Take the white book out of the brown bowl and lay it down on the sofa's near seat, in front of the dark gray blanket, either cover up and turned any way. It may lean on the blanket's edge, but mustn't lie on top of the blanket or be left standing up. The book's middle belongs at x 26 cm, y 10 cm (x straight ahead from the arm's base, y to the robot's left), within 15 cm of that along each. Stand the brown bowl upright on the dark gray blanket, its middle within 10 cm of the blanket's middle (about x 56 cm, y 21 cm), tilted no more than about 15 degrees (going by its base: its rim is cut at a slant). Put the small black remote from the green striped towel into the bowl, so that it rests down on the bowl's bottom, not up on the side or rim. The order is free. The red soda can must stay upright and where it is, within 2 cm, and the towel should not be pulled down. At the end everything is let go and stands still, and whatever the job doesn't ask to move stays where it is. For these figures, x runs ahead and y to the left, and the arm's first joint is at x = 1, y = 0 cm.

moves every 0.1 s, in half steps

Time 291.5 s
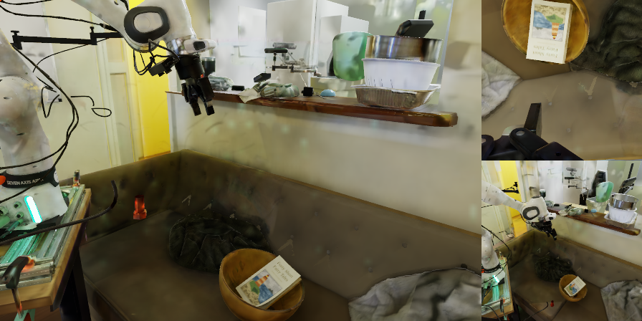C518 R475544478527596498448516584088e349444449

R503528492498490502500
R506558483496478504500
R512580477497470506500
R518594474497464508500
R520598474497462508500
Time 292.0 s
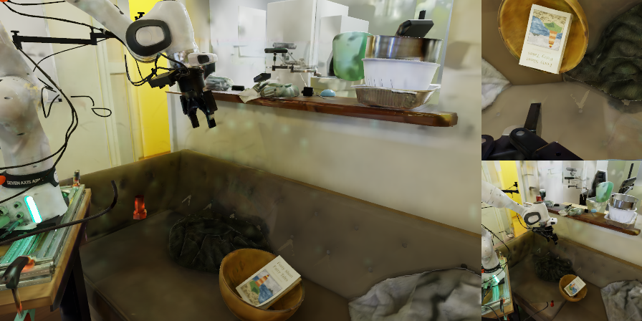C518 R475555474524597499436517575088e354444450

R520594478499462508500
R520594480499462508500
R522594480499462508500
R522592480499464506500
R524594480497464506500
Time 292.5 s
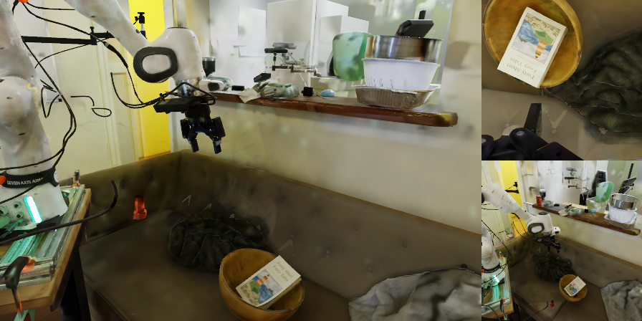C518 R477572469518598501420514558088e368445452

R524594478497462506500
R526592479497462506500
R530592477497462506500
R534592475497462506500
R536592475497464506500
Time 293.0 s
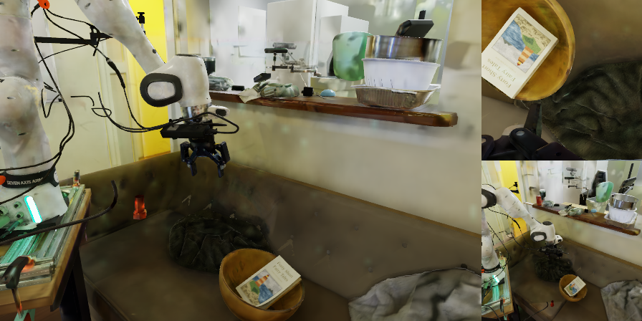C518 R477589465512599503408510538088e382449457

R537594470495464507500
R537596468495464507500
R538596472497464506500
R538596472497464506500
R538598474497464506500
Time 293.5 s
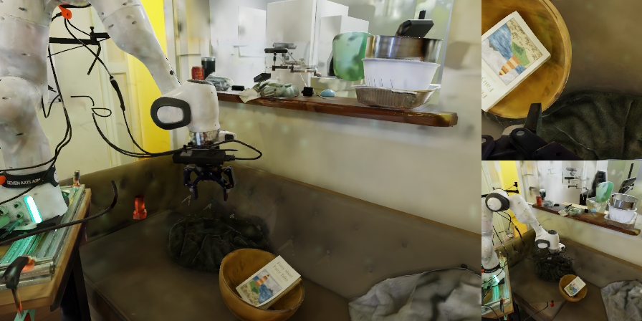C518 R479606459505600501401505516088e398456460

R538596474498464504500
R534600479498468504500
R533602483500474502500
R531600485500478502500
R529576491500484500500
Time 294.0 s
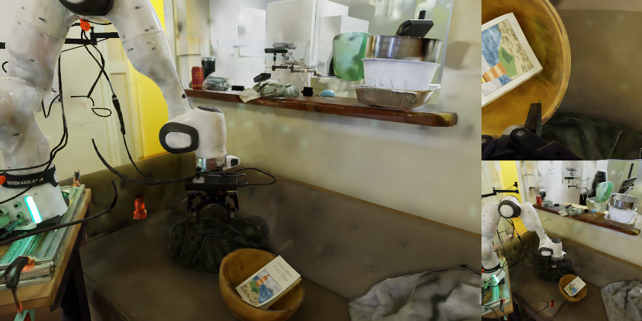C518 R481623456501600500400501498088e411466459

R528568493502490500500
R526558498502494498500
R524550500
R522546500
R522540500
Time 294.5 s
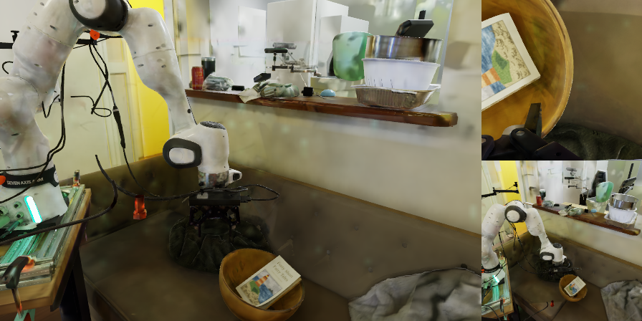C518 R482633455500600499400500496088e418474459

R520534498
R520528498
R520524498
R520522498
R520522498
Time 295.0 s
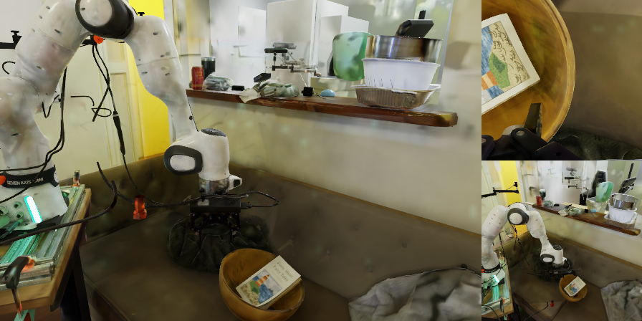C518 R482638455500600499400500496088e421477459

R518520498
R518514498
R518510500
R518504500
R518502500
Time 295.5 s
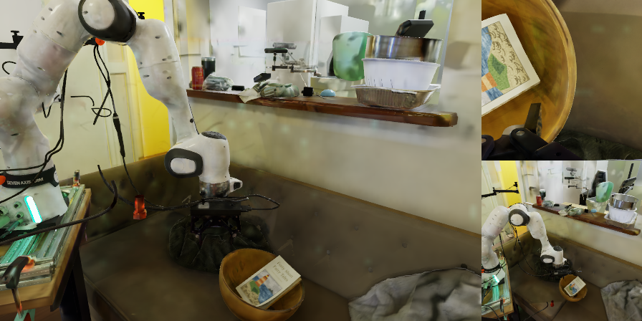C518 R482639455500600499400500496088e422479459

R516502498
R516502498
R514504499
R510504499
R504504500
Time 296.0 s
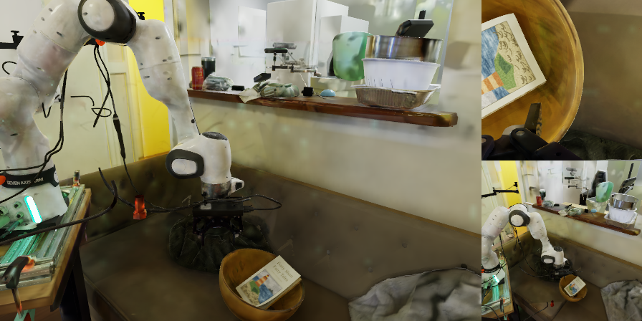C518 R484640455501600500400501495088e423479458

R502502502
hold
hold
hold
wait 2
R498528502500500500485
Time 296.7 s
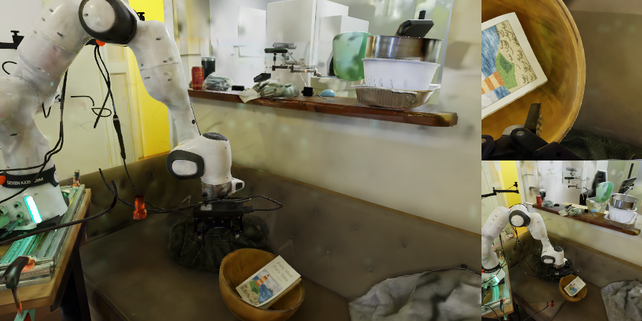C518 R484640455501600500400501495086e423481458

R500558502500500500485
R502580504500500500488
R504600504500500500484
R508608501500500500485
R510596501500500500485
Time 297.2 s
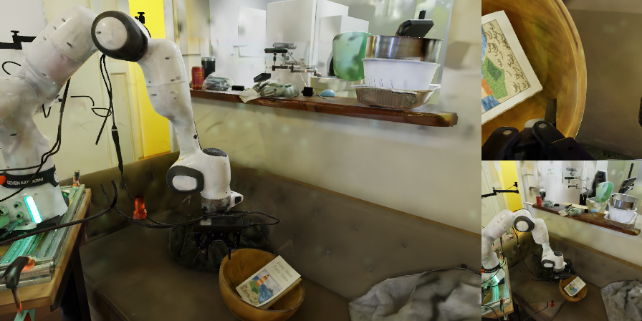C518 R483653456501600500400501495061e429490458

R512590501500500500493
R514586501
R514580501
R512578501
R512556501500500498460
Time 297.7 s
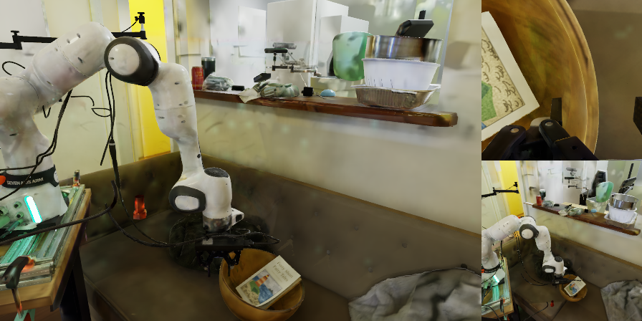C518 R484668456500600500400500495057e434503458

R510534501500500498460
R510516501500500498460
R510504501500500498460
R508498499500500498466
R506498499500500500476
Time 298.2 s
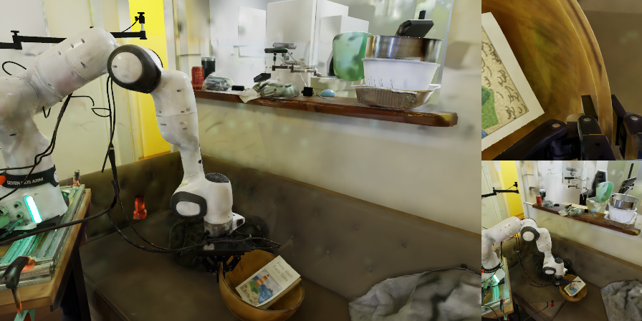C518 R485671456502600500400502495014e435507458

R500500500500500500486
R500500500500500500486
R500500500500500500486
hold
hold
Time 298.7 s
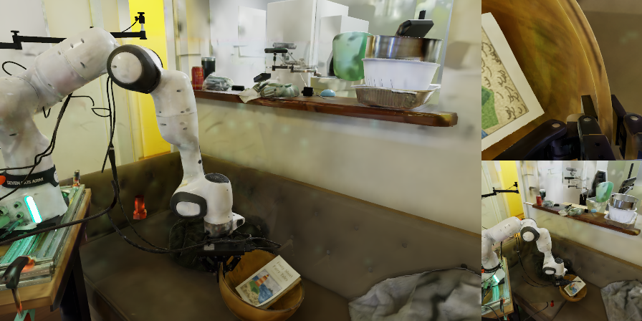C518 R485671456502600500400502494014e435507458

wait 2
R490498499
R480496498
R457494496
R435494494
R413494492
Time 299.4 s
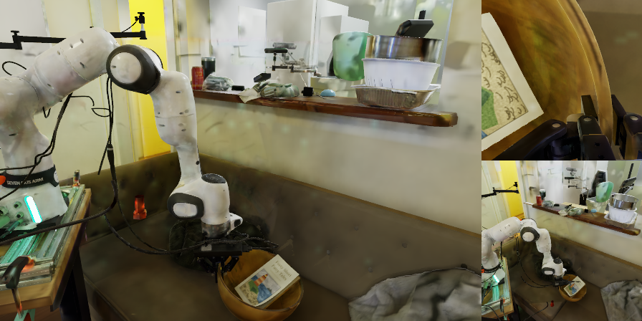C518 R483671456503600500400503494013e435507457

R397492492
R409488493
R409486493501502506490
R415486494501500508490
R417486494501500508490
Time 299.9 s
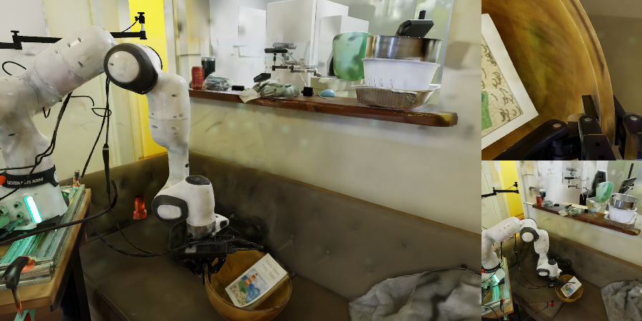C518 R473672455504600501400504495013e435505455

R425488493499500506490
R431488494499500506490
R437488496499500506490
R439490496499500506490
R441490495501500506490
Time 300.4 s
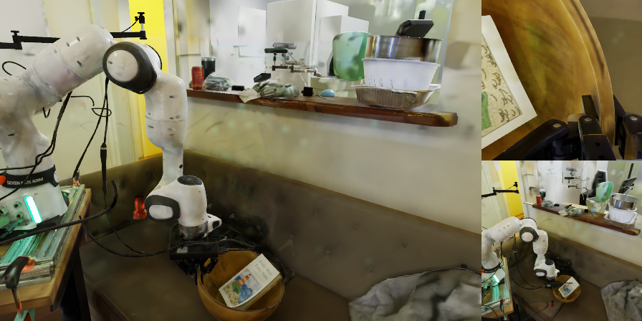C518 R468672454504600500400504494013e434505455

R441490495501500506490
R441490495501500506490
R447490495499500506540
R453490496499500508540
R459490496499500508540
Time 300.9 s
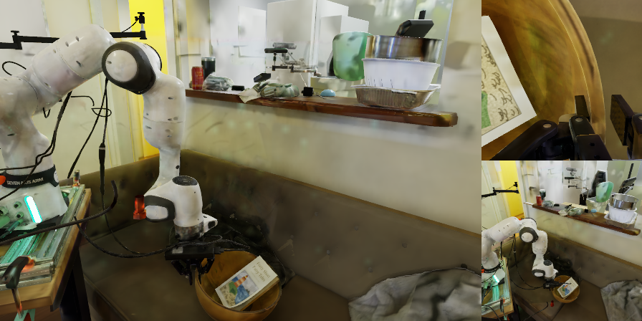C518 R465672454504600501400504494029e434505454

R461490496499500508531
R463490495499502506521
R473488494499502506511
R484486496
R489486495
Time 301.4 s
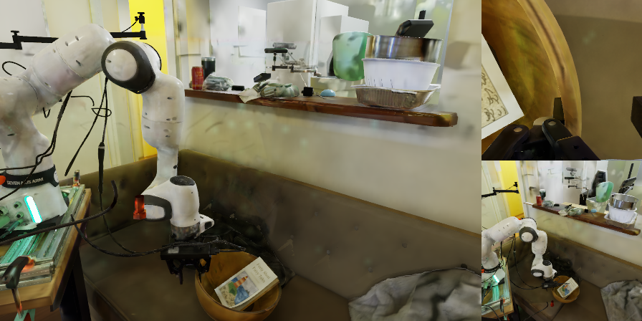C518 R461672454502600501400502495055e434504454

R491490495
R491494495
R494498497
R496500496
hold
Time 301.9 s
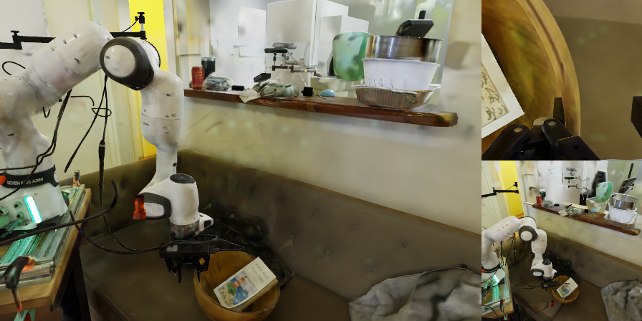C518 R460670454501600500400501495055e434502454

hold
hold
hold
hold
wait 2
R508462499502502500500
